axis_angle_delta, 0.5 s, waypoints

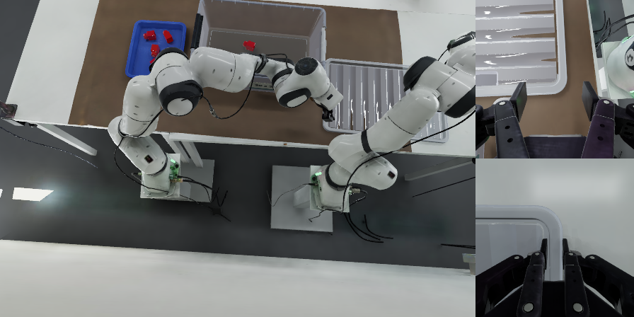R 521 -929 20, 26 -1 -97, -2 -100 0, 21. L 230 -337 153, -3 -54 -84, -100 7 -1, 62. Camera -277 30 1180, 26 1 -97, 8 -100 1

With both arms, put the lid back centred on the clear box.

right position: 0.0 0.0 0.0; gripper: 0.0
left position: -1.9 -5.5 -10.5; rotation: -0.79 0.23 0.57 4.6; gripper: 6.2
